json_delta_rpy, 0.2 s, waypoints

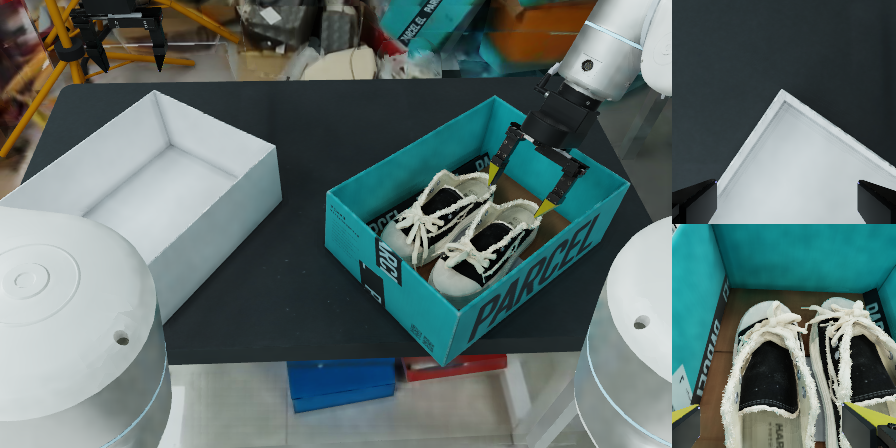R 659 -270 136, -33 38 -87, 77 64 -1, 84. L 853 359 249, 0 -1 -100, 2 -100 1, 84. Camera 50 38 801, 64 -2 -77, -1 -100 1

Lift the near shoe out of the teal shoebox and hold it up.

{"right": {"position": {"x": -2.1, "y": -0.8, "z": -1.2}, "rotation": {"roll": 0.1, "pitch": 0.0, "yaw": 0.1}}}
